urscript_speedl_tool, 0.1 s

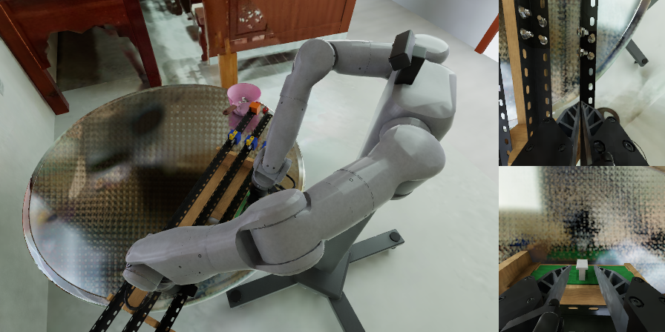R 10 890 551, -24 97 10, -43 -1 -90, 36. L -196 837 216, 3 100 5, 91 -1 -40, 2. Camera 940, 0 78 62, 100 0 0

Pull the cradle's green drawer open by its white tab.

speedl(in_tool([-0.015, 0.002, 0.023, 0.02, -0.07, -0.08]), a=5) # right
rq_move(142) # right
speedl(in_tool([0.000, 0.000, 0.000, 0.00, 0.00, 0.00]), a=5) # left
rq_move(255) # left
